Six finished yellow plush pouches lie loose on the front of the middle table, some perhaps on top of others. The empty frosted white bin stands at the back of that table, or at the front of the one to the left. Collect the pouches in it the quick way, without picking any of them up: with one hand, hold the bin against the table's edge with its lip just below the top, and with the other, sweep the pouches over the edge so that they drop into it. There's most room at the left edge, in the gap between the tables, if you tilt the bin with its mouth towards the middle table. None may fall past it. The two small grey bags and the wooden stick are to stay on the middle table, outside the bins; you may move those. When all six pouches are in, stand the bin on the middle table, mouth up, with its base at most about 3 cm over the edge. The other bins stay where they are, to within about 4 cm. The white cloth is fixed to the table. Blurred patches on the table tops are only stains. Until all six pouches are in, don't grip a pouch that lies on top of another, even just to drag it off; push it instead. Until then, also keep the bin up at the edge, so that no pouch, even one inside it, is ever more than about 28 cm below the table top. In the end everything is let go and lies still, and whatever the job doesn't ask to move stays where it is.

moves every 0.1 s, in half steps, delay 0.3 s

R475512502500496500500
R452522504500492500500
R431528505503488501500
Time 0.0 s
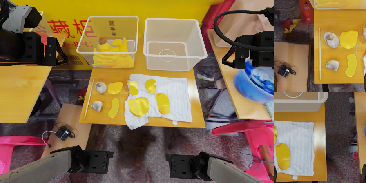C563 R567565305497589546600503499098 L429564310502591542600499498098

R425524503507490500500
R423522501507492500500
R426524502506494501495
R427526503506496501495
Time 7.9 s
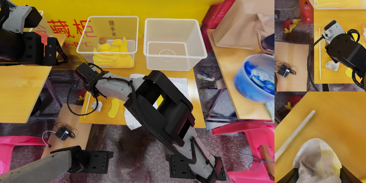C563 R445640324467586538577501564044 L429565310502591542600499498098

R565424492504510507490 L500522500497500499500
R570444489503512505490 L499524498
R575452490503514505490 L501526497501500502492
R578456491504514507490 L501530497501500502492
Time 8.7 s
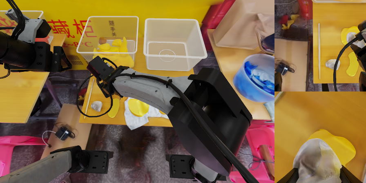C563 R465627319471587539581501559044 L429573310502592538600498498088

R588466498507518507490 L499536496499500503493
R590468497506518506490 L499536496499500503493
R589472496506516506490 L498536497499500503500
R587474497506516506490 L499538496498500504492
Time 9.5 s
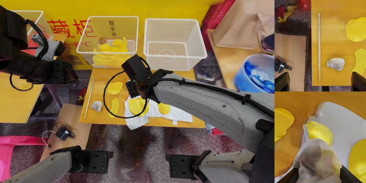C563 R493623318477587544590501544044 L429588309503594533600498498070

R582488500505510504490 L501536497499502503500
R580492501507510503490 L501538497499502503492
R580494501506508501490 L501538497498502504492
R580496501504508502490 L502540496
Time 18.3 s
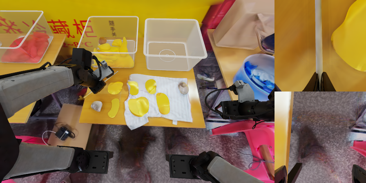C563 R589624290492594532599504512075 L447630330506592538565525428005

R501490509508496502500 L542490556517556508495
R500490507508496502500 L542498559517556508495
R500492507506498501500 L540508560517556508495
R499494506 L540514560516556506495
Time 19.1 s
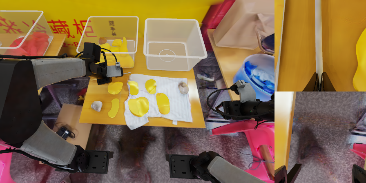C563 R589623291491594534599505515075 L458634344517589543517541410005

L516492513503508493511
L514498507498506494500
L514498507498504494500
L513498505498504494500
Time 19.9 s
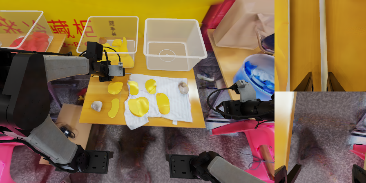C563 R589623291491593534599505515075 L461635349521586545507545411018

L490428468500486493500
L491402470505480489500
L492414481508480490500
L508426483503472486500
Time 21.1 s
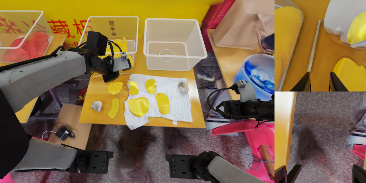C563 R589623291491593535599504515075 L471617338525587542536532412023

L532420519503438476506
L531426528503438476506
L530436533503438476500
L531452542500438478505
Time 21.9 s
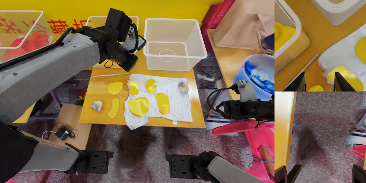C563 R589623291491593535599504515075 L488600341522585548577514438033

L527474569498442479500
L513478554502454484500
L508480548503458486500
L506478544502462489500
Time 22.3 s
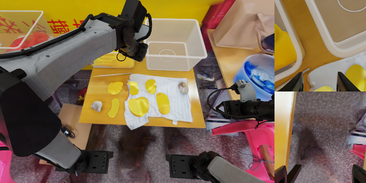C563 R589623291491593534599504515075 L496598349519585549591503459039

L510478547502464489500
L507482539503468491500
L499484527506474494500
L495484525505478497505
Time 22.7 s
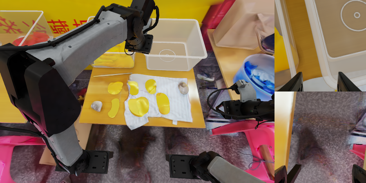C563 R589623291491593534599504515075 L500598356517585549597495475040

L494482523506478498505
L496484527506480498500
L497486524503480498500
L493486522504482499500
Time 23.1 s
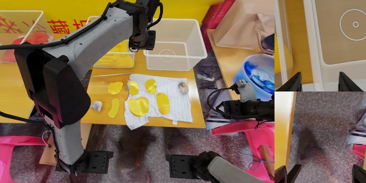C563 R589623291491593534599504515075 L502597359517585549598490483043

L493486522506482498500
L493484522506482498500
L492486517506484501500
L487488513506488501500
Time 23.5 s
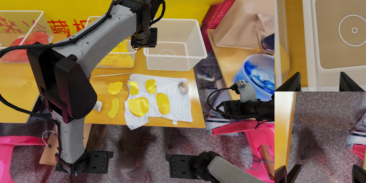C563 R589623291491593534599504515075 L504597361516585549599488488044

L486488512507490503500
L485488510507490503500
L485488510507490503500
L485488510507490503500
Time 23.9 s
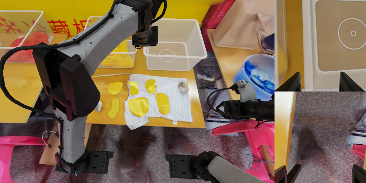C563 R589623291491593534599504515075 L505597362516585550599487491044

L487488509507492503500
L490490507506494501500
L493490504
L497492502
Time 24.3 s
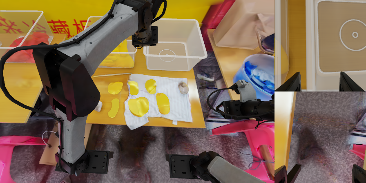C563 R589623291491593534599504515075 L504597363514585551599488493044

L497494499
L499494498
L499494498
L499496498
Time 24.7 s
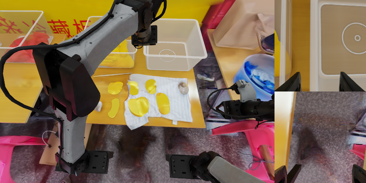C563 R589623291491593534599504515075 L503596364512584552599489495044

L499496498
L499496498
L499496498
L499496498
L499494498
L499494498
L501506512
L502520525
L506540544500502500493
L508562562498502501493
L504566553
L500576546493504504493
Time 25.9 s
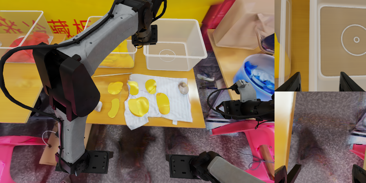C563 R589623291491593534599504515075 L504596365513583554599488495043

L505568543495504503493
L509562545497504502489
L506568542497504502492
L503558529494504502472
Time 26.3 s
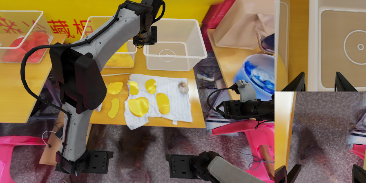C563 R589623291491593534599504515075 L504602371512583554599488496033

L500546522494504502475
L502534513496504501494
L502532511
L502532511
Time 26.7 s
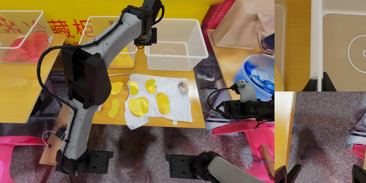C563 R589623291491593534599504515075 L505606376512583554599488496005

L502532511
L501532509
L499532506
L499532503
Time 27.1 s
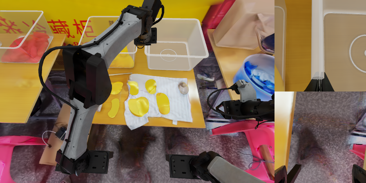C563 R589623291491593534599504515075 L505606376512583554599489494003

L501530502
L501510487495500503497
L501488473495500503497
L501466456495500503497
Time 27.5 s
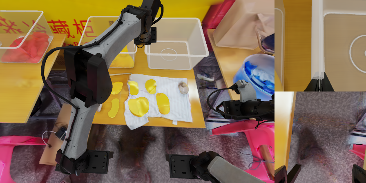C563 R589623291491593534599504515075 L505607378514583555599488494003

L502442438495500503497
L497432435
L497418417
L503406408
L504402410
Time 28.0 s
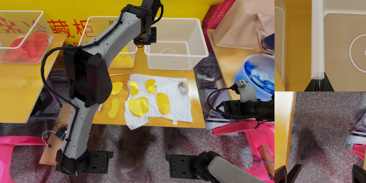C563 R589623291491593534599504515075 L504606376512584553599489494003

L507398406509502499497
L503396401512502499497
L499394402513500498497
L496398401515500497497
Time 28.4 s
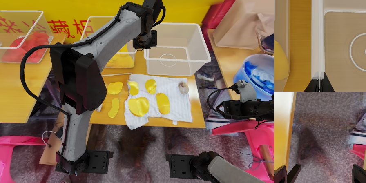C563 R589623291491593534599504515075 L504604365510587548599491496003

L492400399517498496498
L491402397518496495497
L496406426520496494497
L495408428520496491497
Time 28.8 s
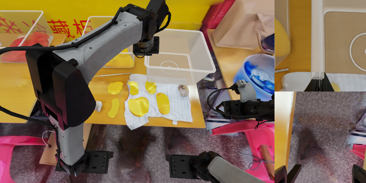C563 R589623291491593534599504515075 L504601351508589545600494494003

L488408421520494491497
L483406407520494491497
L490406432520496491497
L483410432519496492497
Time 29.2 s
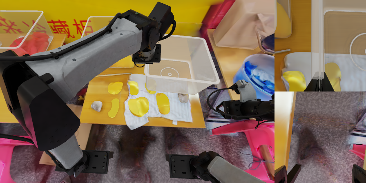C563 R589623291491593534599504515075 L503599339506589545600497493003

L472414427518494495497
L465416420517494496497
L461408420521494495497
L453406423521492495497
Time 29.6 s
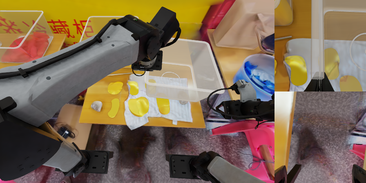C563 R589623291491593534599504515075 L503595328505589546600498492003

L452412436521492495497
L443414444521492498497
L434416445520492501497
L436422452520494501497
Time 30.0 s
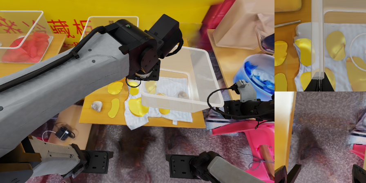C563 R589623291491593534599504515075 L498591316501589545600503491003

L432418459522496500497
L422418466521496503497
L420424467519496504497
R479498502501494502500 L416424475520498508497
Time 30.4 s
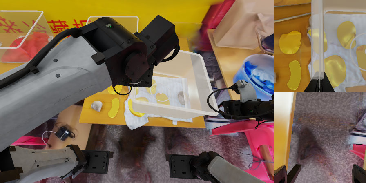C563 R589623291491593534599504515075 L491585308496589546599508492003

R459496504501490502500 L406426482519498511497
R447494504503488501500 L399426486519498511497
R426498504501484504500 L401422490522498512497
R410508498498482508500 L403422488522500512497
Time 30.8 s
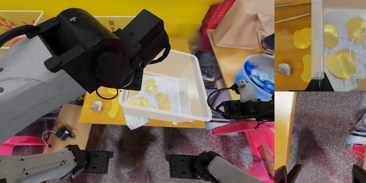C563 R589623291491593534599504515075 L483580304493588547599512492003

R400512498497480509500 L403424488521500513497
R423514494496486508500 L424430491520502508497
R425514493494488509500 L424428488521502510497
R418516490494486509500 L421426486521502510497
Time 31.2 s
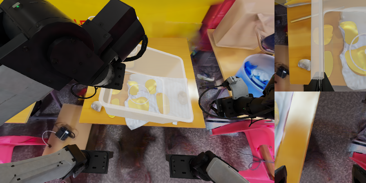C563 R581619294489592537597501525075 L471576303485587546598521493003

R404516490494482509500 L408420485523502513497
R429516488493490507500 L423424487524502510497
R433518487492490506500 L425426485522502512497
R426520487492488506500 L421432483519502514497
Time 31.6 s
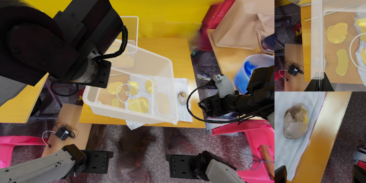C563 R566617295483591538593502537075 L459572303479586546596528492003

R412518487493484504500 L410430481518502517497
R436518488493490504500 L428434479521504513497
R439518488495492503500 L429434478522504514497
R431518491494488502500 L426436480520504515497
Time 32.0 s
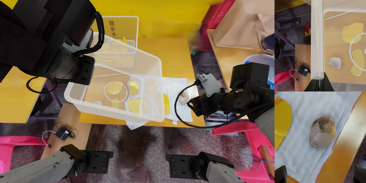C563 R554616296477590536588504547075 L449568303473584547594534493003

R416518489495484503500 L417436481520502518497
R443518490494490502500 L437440482520504515497
R443520490494490502500 L441442480518506517497
R434520492496488501500 L436444480520506518497
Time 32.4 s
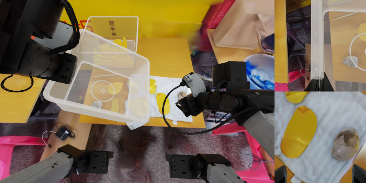C563 R541615296472590534582504556075 L439564303467582548591540493003

R418518493496482501500 L425442478519504521497
R442520493494490499500 L443450473515506519497
R443516498494490499500 L447460471511508519497
R433510502499486498500 L444464478511508519497
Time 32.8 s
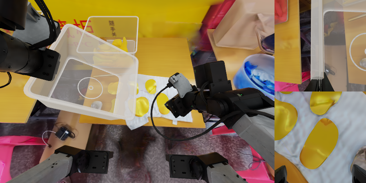C563 R530615295467589532576505565075 L429560304462578550588547494003

R416506501500482500500 L434462477512506521497
R439502503501488502500 L453466474509506520497
R439504503501488502500 L458468473507508522497
R430504504501484502500 L453468476510506522497
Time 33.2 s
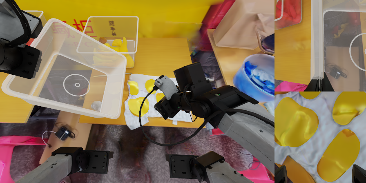C563 R518616294463589527569506573075 L419557305457574552585553495003

R412506502501480502500 L441466477511504524497
R435506500500486500500 L460466474509506520497
R435506500502486499500 L465468473507508522497
R426506502503484501500 L461468478508508523497
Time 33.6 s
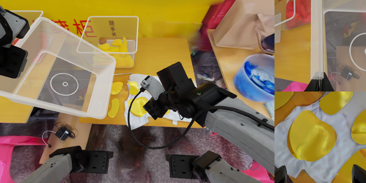C563 R507616294459588524560506579075 L409556306451570552580560495003

R411506500503478501500 L451466480511506527497
R436508498502484499500 L467468476510504522497
R434508499503484501500 L469468475507506522497
R425506500503482501500 L465466477508506523497
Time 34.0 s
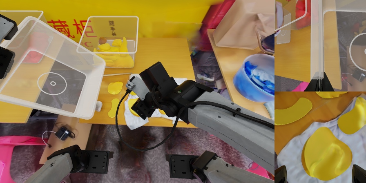C563 R497616294456587522553506585075 L401556306447566553576565494003

R410508498503476501500 L455462480511504527497
R433510497503482501500 L472466480508504523497
R432510495503480501500 L473470482506506523497
R428510493503478501500 L471470486508506523497
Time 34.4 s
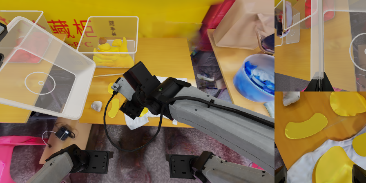C563 R484616294453587517543505590075 L391556306441560553569572495003

R421510493503476501500 L467468486508504523497
R431512491501476502500 L474472486505504521497
R450510490501482502500 L489474488504504517497
R457510490501484502500 L494472487506504515497
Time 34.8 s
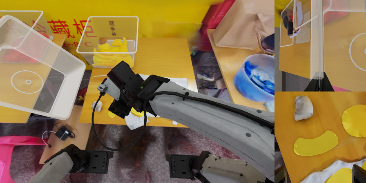C563 R473616294451586514535504594075 L383555306436554554563578496003

R459510489501484502500 L495470486507504514497
R458510492500484500500 L494468487508502516497
R463512491500486500500 L497470488507502514497
R466512489500488500500 L499470488506502513497
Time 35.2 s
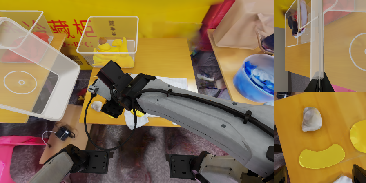C563 R466616294450585512528503596075 L378555306434552555559581495003

R474516486499488498500 L502470484508502512497
R473516489499488498500 L503468486509500513497
R473514489499488498500 L503466486509500513497
R475514488499488498500 L503466486509500513497
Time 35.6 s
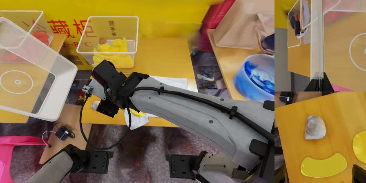C563 R462616294448585511524502597075 L375556307433550555557582494003

R479516487497490499500 L504466485508500512497
R487518487496492498500 L509466484507500510497
R489518488496494498500 L512466485507500510497
R488516489499494498500 L512464485508500509497
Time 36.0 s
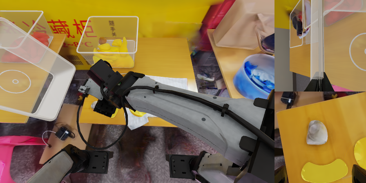C563 R459616294448585510522502598075 L374556307432548555555583494003

R488516489499494498500 L513464484509500510497
R489516488498494497500 L513464484509500510497
R492514491499494498500 L513464484508500509497
R495506496 L510468486507500507497
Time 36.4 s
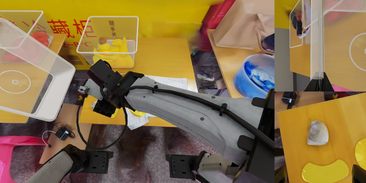C563 R459616294448585510521502598075 L373556307432549555555583494003

R496502498 L506478491504500507497
L501490497
L500496500
hold
